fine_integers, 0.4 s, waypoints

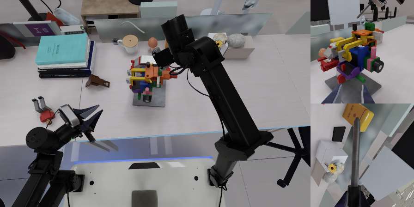R 447 -151 348, 77 -17 -62, 63 40 67, 14. L 245 161 249, 64 -77 1, -77 -64 -1, 22. Camera 32 -29 793, 39 -3 -92, -4 -100 1
44684,-15126,34840,13117,18599,4282,1374,24474,16120,24871,16891,-7979,17151,2206

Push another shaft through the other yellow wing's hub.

41114,-9590,37305,7939,20381,2300,0,24446,16101,24876,16888,-7983,17149,2230
